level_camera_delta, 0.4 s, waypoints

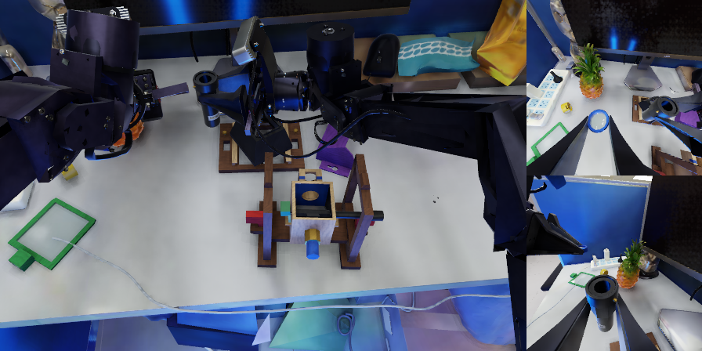R -78 411 467, -98 12 14, 14 3 99, 31. L -185 374 419, -18 58 80, 97 -1 23, 27. Camera 607, 0 80 61, 100 0 0

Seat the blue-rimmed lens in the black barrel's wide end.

R472507484502491503469 L536492511502515501473
